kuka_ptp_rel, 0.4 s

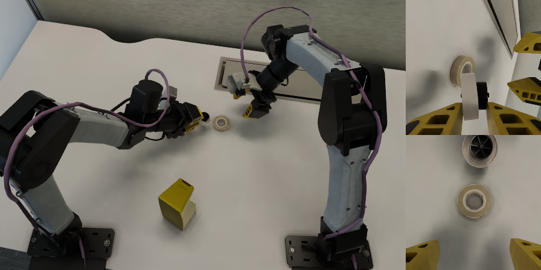R joints 16 127 103 -70 -37 -97, 369 -104 76, -22 56 -80, 93 36 0, 60. L joints -31 103 42 27 29 -73, 326 17 65, 37 -79 -49, 22 -44 87, 20. Camera -113 -14 792, 47 2 -88, 4 -100 0

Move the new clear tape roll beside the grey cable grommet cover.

R: PTP_REL {A1 -0.70, A2 0.51, A3 0.34, A4 -0.84, A5 -1.36, A6 -0.84}
R: GRIP(59.6)
L: PTP_REL {A1 -0.40, A2 1.73, A3 1.50, A4 0.22, A5 0.84, A6 0.41}
L: GRIP(16.0)
